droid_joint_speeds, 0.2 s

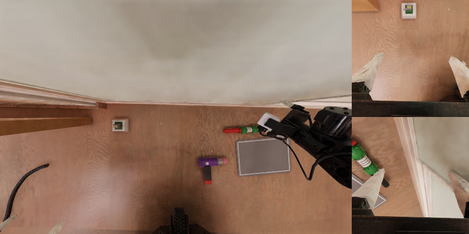R joints -7 93 -31 -61 -1 -75, 347 -385 185, 45 -14 -88, 85 -25 47, 101. L joints 0 0 0 1 -3 -1, 114 320 384, 42 -7 -91, -8 -100 4, 101. Camera 357 7 605, -3 0 -100, -1 -100 0

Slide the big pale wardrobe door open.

[-0.19, 0.03, -0.02, 0.01, 0.18, 0.00, 0.00, 0.00, 0.00, 0.00, 0.00, 0.00, 0.00, 0.00]
